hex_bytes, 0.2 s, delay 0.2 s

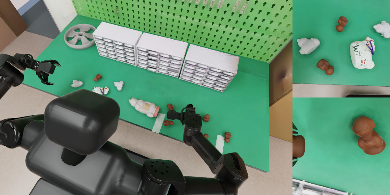R 277 978 480, 22 71 67, 5 -69 72, 35. L -533 811 620, 32 91 25, -28 34 -90, 107. Camera 1040, 0 87 50, 100 0 0

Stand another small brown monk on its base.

7EA7D07F48227FA49EFFF800800800800800800000
